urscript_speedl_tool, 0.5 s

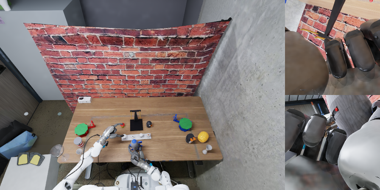R -74 1220 477, -8 -71 70, 99 0 12, 65, tips -74 -127 230, -71 -211 230, -30 -140 134, -6 -137 140, 10 -146 127. L -192 1180 596, 83 53 18, -16 -8 98, 90, tips -73 120 218, -75 228 216, -28 153 120, -7 157 116, 12 162 110. Camera 1339, -1 76 65, 100 1 0

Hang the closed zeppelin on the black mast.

speedl(in_tool([0.029, -0.002, 0.027, 0.01, 0.00, -0.01]), a=5) # right
rq_move(198) # right
set_thumb([0.000, 0.000, 0.000]) # right
set_index([0.000, 0.000, 0.000]) # right
set_middle([0.000, 0.000, 0.000]) # right
set_ring([0.000, 0.000, 0.000]) # right
set_little([0.000, 0.000, 0.000]) # right
speedl(in_tool([0.000, 0.000, 0.000, 0.00, 0.00, 0.00]), a=5) # left
rq_move(7) # left
set_thumb([0.000, 0.000, 0.000]) # left
set_index([0.000, 0.000, 0.000]) # left
set_middle([0.000, 0.000, 0.000]) # left
set_ring([0.000, 0.000, 0.000]) # left
set_little([0.000, 0.000, 0.000]) # left
